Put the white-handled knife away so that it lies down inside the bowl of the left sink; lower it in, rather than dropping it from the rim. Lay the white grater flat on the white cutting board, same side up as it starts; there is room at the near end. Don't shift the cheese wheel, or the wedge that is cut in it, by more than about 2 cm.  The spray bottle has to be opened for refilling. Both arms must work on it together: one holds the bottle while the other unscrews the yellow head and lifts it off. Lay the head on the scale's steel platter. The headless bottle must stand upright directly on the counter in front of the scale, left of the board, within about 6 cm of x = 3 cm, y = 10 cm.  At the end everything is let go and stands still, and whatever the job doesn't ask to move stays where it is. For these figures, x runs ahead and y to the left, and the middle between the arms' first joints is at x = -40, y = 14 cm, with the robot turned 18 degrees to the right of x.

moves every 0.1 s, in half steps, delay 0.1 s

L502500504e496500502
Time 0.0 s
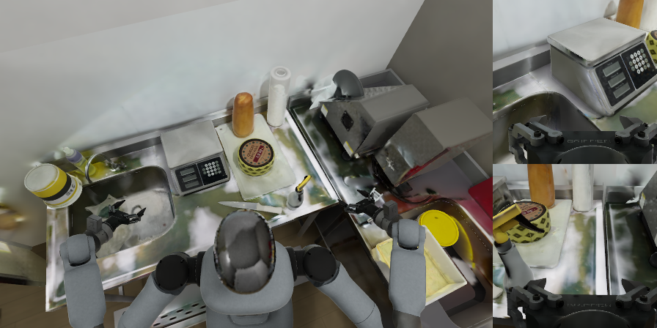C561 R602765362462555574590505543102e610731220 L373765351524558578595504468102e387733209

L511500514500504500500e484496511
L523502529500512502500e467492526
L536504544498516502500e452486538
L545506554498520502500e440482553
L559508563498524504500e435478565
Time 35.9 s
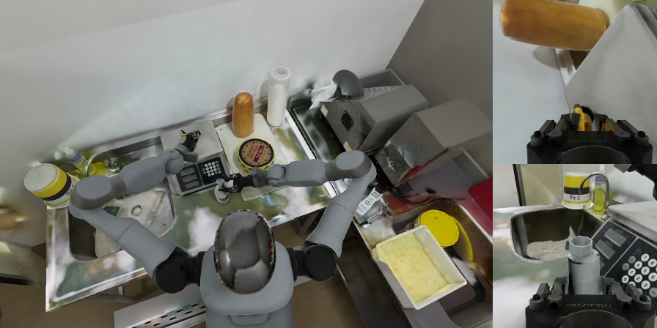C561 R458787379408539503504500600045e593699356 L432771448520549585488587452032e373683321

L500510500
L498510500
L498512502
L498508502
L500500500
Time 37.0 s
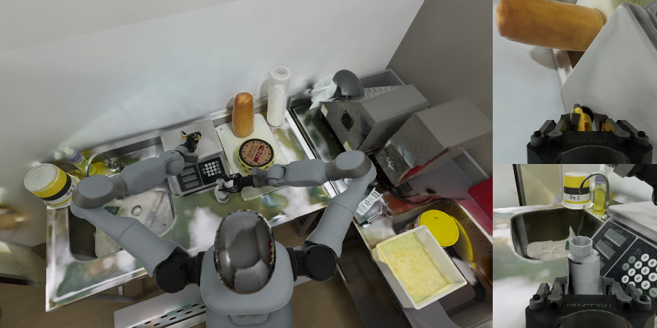C561 R458787379408539503504500600045e593699356 L432773448520549585488587452033e372683321

L493492472502500500514
L485490443500500500505
L485494425
L496496450
L498486462
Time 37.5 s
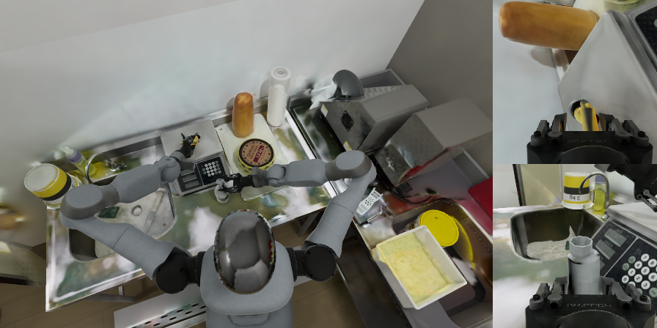C561 R458787379408539503504500600045e593699356 L428771438520549585488587453047e367683311

L494470460
L492464454
L494464452
L504446452494500492523
L514428451489500484523
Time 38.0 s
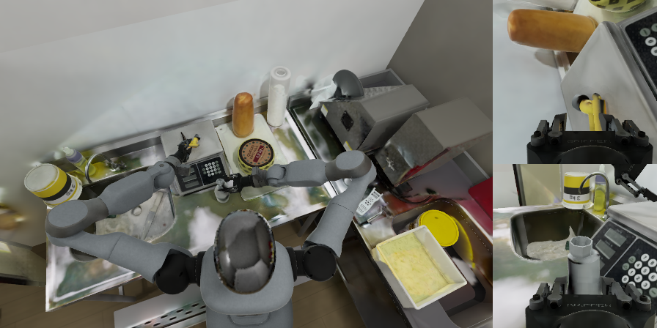C561 R458787379408539503504500600045e593699356 L426762426520551583490586450053e361684297

L520412455489502482516
L518418451487500483505e487508435
L516414455489500484500e489508442
L516416455489502484500
L509450476496500490500
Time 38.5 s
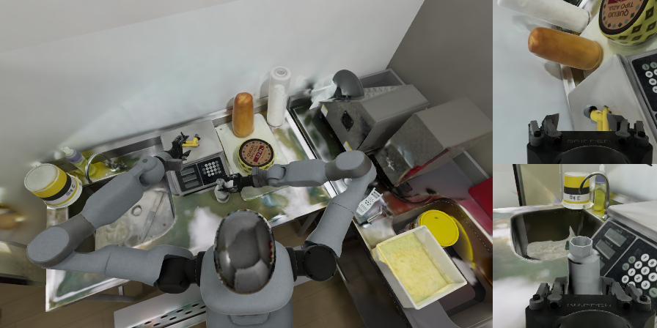C561 R458787379408539503504500600045e593699356 L430740414529557577502580440069e358686283

L504482496
hold
hold
hold
R500500500500500500529
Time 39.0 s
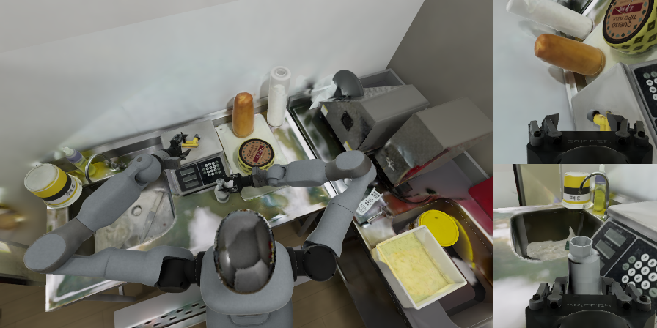C561 R458787379408539503504500600045e593699356 L430738414529556577503580440069e357687280

R500500500500500500529
R500500500500500500526
R498496496500498500509
R498498496
R498496498
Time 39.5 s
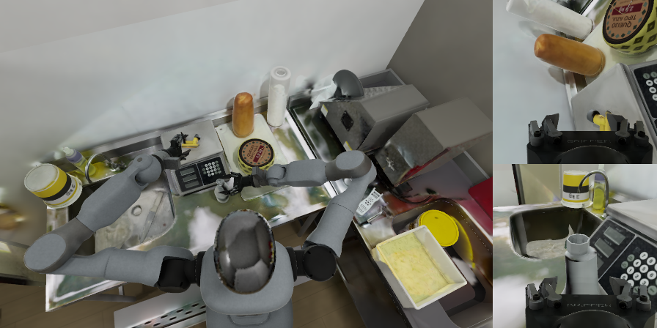C561 R458787380408539504504500600073e594698355 L431738414529556577503580440069e357687280

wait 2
R534474498
R568450497
R585440510500508500500
R583442512498512500500
R577442524494520498500
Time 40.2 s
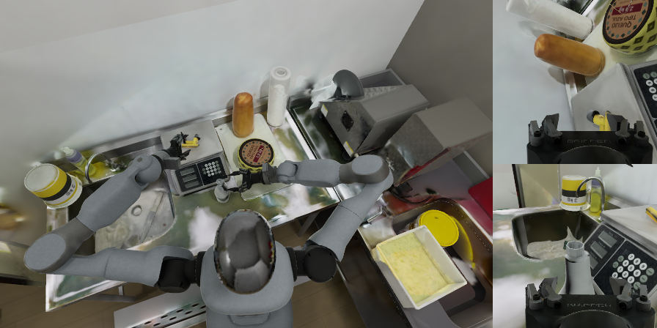C561 R473776381408539506507501600073e605692345 L431738414530556577503580440069e357687280

R574440539490528496500
R541462524494518498500
R512486505
R502504496
hold
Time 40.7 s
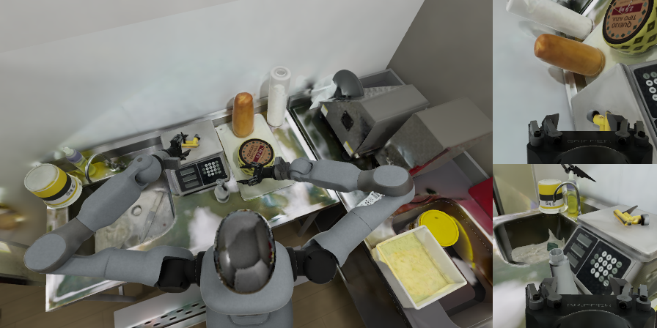C561 R482769386410541516520505598073e614688335 L431738414530556577503580440069e357687280

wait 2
R506502504e502498498
R519508517498510498500e502492492
R542514540494522496500e505482486
R567520557492532494500e507474478
R596528574492542492500e509468470
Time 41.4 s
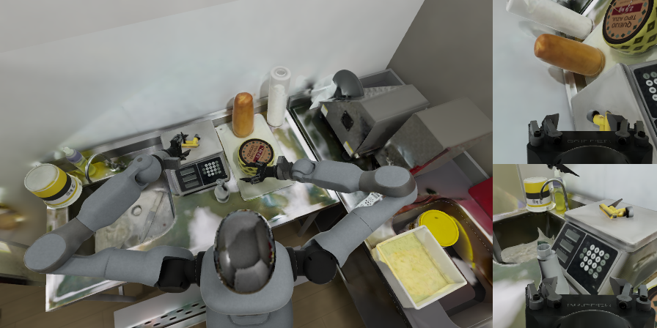C561 R490772393414544527534508594073e615685331 L431738414530556577503580440069e357687280

R624532580490550490500e510464463
R654536585488558491500e510462457
R684538582485564489500e512460451
R711540570485570489500e511462445
R737538551485576489500e513464439
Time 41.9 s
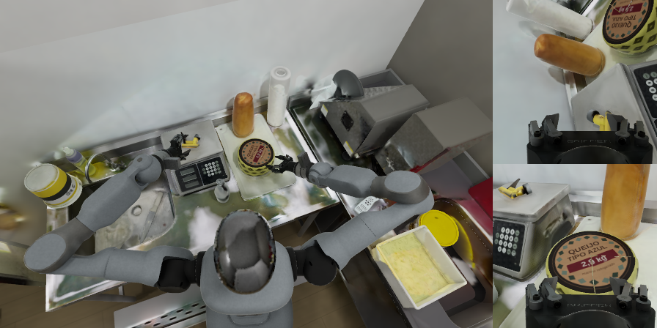C561 R532781415444556561579513560073e618676320 L431738414530556577503580440069e357687280

R755540524483580489500e513468435
R762540492484580491500e513472433
R758540458484580493500e513478433
R747542427482578493500e513482433
R724542400480574495500e511488437
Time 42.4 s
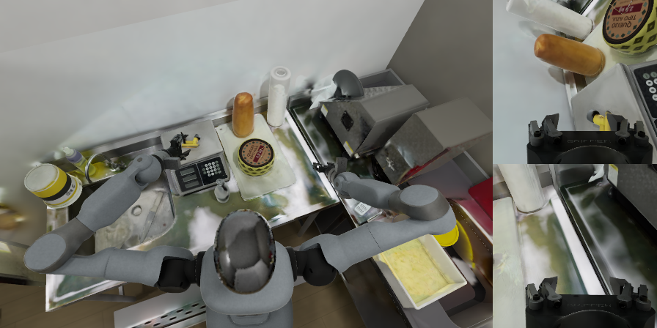C561 R599792411501570571599510488073e621669305 L431738414530556577503580440069e357687280

R697544379480572499500e511492439
R666544368480566501500e509496446
R632540368482556503500e508500452
R600536377484548503500e508502458
R571530393486540503500e506504466
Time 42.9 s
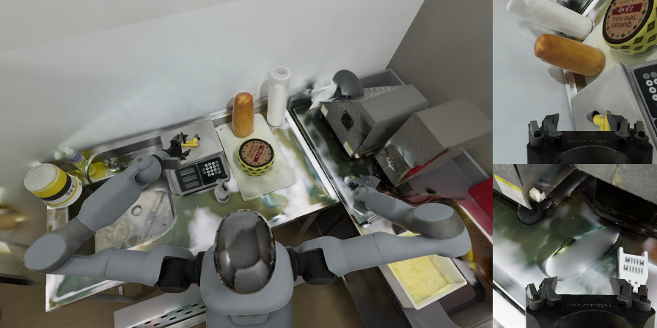C561 R638803382534580549579504439073e623668293 L431738414530556577503580440069e357687280

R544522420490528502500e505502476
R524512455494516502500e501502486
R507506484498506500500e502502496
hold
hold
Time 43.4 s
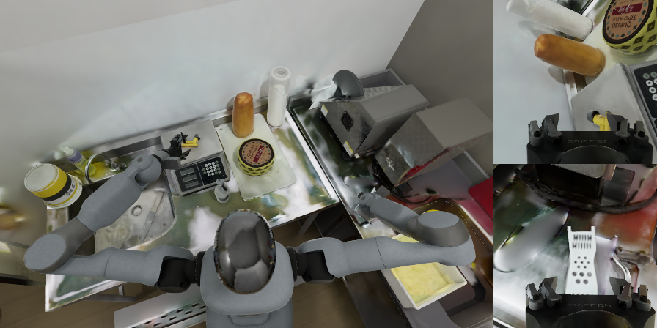C561 R646807368541584537567501425073e625671288 L431738414530556577503580440069e357687280

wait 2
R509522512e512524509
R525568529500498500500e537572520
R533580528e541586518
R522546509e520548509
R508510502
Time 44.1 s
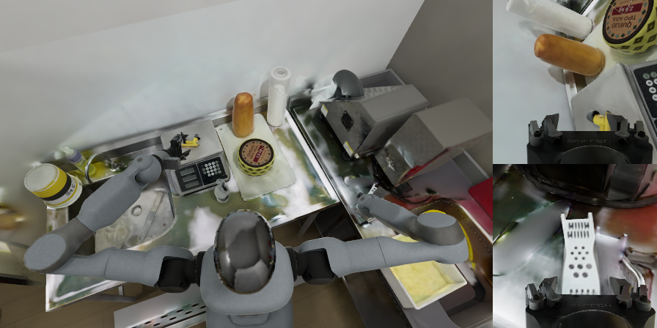C561 R650819371540584537567501426073e630680291 L431738414530556577503580440069e357687280

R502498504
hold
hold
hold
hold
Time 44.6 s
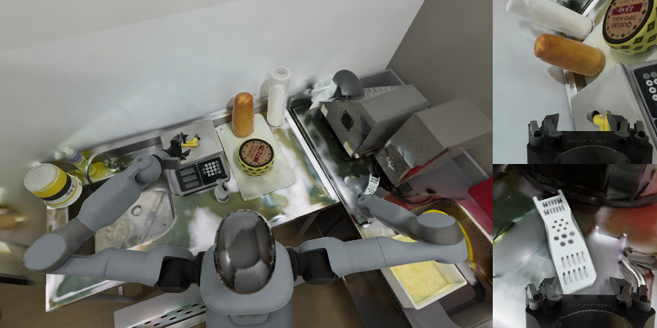C561 R651819372540584537567501426073e629679290 L431738414530556577503580440069e357687280

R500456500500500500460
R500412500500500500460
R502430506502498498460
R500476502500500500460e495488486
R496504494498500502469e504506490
